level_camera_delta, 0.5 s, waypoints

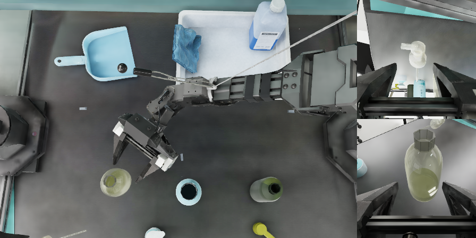R -125 741 79, -55 41 -73, -79 2 61, 62. L -347 755 -100, 60 78 20, -30 -1 95, 51. Camera 803, -1 97 26, 100 1 0

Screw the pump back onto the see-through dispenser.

R500500500500500500501 L519523510502500496499
